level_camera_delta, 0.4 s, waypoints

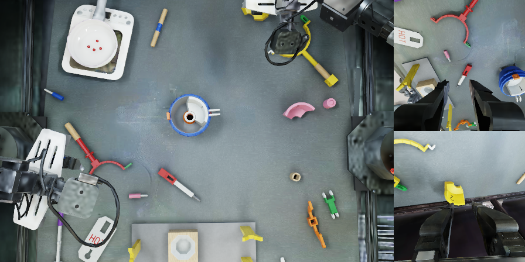R 150 737 331, -19 97 16, -98 -19 -7, 30. L -220 616 -42, 25 96 -8, 28 1 96, 24. Camera 849, 0 100 7, 100 0 0

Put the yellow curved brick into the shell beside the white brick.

R530508520512459493501 L500500500500500500501
